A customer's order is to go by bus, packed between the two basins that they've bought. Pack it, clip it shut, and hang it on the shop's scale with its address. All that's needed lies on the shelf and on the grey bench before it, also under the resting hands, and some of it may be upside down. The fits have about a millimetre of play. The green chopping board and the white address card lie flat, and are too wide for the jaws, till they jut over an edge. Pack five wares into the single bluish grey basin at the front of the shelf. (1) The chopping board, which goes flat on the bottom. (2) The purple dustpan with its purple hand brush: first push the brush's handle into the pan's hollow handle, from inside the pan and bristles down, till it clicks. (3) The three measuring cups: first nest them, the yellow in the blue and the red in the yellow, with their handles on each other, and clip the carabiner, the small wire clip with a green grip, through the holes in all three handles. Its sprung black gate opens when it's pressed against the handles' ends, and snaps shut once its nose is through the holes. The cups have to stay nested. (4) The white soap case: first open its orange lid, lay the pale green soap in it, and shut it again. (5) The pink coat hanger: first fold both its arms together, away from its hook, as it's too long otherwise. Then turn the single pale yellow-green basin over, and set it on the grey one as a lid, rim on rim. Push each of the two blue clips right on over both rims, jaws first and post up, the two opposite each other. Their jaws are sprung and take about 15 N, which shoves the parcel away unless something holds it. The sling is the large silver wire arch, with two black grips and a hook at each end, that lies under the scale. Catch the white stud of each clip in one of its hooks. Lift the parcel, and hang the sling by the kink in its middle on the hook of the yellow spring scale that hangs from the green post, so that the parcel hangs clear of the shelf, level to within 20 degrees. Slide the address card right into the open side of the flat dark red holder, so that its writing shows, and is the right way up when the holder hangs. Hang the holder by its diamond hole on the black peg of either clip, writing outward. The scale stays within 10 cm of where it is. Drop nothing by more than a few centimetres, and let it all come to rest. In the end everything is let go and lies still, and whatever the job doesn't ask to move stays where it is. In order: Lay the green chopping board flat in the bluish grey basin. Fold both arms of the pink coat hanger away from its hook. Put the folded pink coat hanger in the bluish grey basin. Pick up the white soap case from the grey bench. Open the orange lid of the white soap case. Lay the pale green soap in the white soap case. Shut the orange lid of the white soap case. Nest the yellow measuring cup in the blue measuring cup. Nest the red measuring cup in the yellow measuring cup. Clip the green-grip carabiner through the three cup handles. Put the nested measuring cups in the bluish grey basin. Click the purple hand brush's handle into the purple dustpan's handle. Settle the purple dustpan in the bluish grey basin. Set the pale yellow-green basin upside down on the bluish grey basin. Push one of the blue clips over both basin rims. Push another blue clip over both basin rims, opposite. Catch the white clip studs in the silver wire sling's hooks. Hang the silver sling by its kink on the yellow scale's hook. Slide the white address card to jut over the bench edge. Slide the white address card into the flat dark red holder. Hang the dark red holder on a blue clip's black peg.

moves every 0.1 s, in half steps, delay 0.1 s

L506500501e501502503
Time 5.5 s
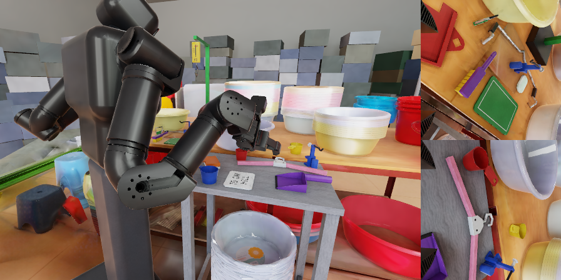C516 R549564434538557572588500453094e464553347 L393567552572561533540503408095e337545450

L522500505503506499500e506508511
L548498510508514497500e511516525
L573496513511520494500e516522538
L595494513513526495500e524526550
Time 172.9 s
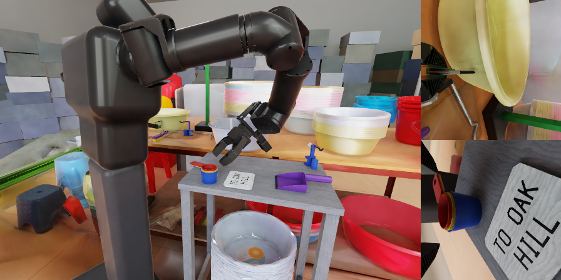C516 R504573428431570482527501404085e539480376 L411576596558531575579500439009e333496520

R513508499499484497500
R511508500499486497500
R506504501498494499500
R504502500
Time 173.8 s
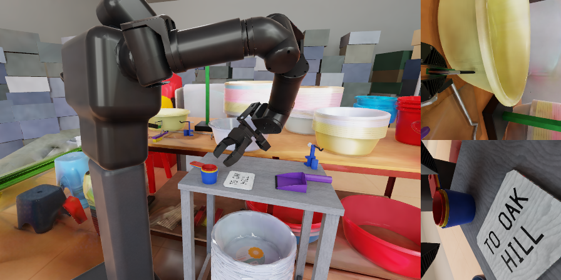C516 R505575428434571475535500406085e540482381 L411576596558531575579500439009e333496520

R464534487
R474524489
R479520493
R479520493
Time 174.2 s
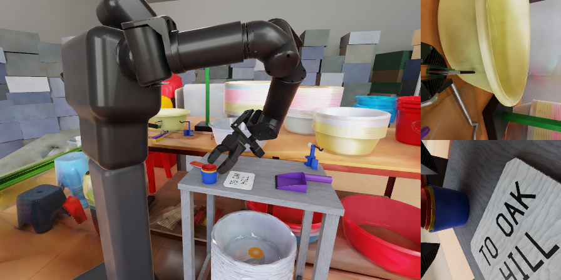C516 R499581425434571475535500406085e540484382 L411576596558531575579500439009e333496520

R487512494502498501460
R496504498502498501460
R499500502501500498460
R500500500501500498460
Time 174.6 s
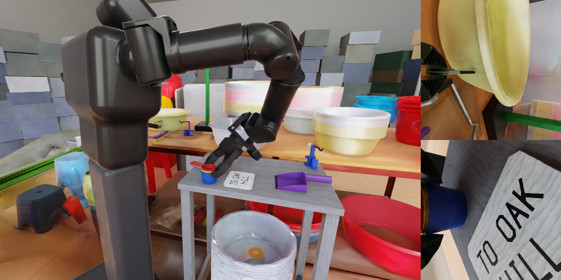C516 R497583425434571475536500407067e540485382 L411576596558531575579500439009e333496520

R502500501500500500460
R502500501500502500460
R500480500
R500460500
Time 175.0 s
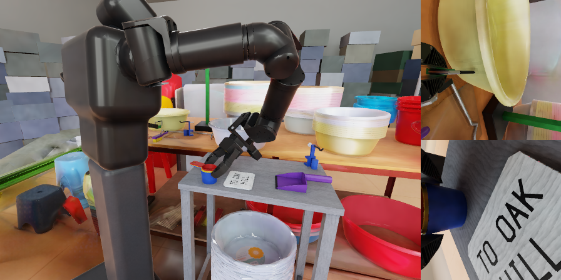C516 R497582424434571475535500406067e540484380 L411576596558531575579500439009e333496520

R501452503
R502452501
R500470500
R500490500
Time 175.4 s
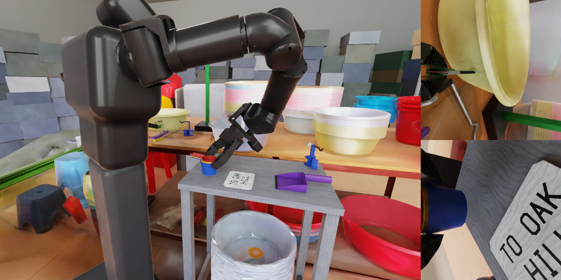C516 R498573425434571475535500406067e539480377 L411576596558531575579500439009e333496520

hold
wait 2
L506494492504508506492
L512486483506514511492
L514480482506514511492
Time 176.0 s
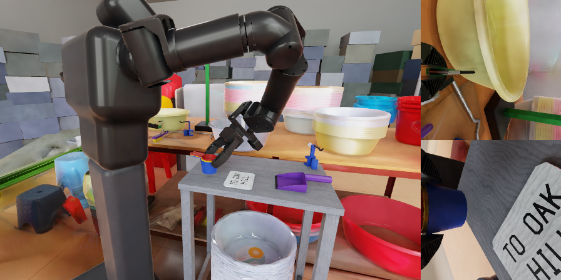C516 R498573425434571475535500406067e539479377 L412575595561532573576505435009e332495520

L514482484507512510492
L515484485506514511492
L518486484507516514492
L520482485508516512492
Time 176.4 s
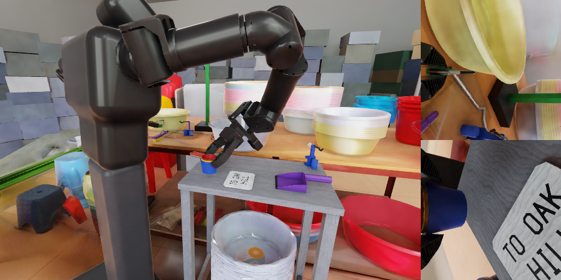C516 R498573425434571476535500406067e539479377 L415572591565534567567515427009e330491518

L514488489505512509492
L516490489507512510492
L522492486509518515492
L524490484506518516492
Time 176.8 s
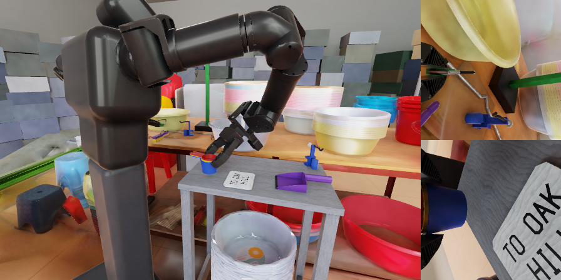C516 R498573425434571476535500406067e539479376 L419571588569538561556524421009e328488517

L522490486508516517492
L525494483510520517492
L522498486507518514492
L521496487507516514492
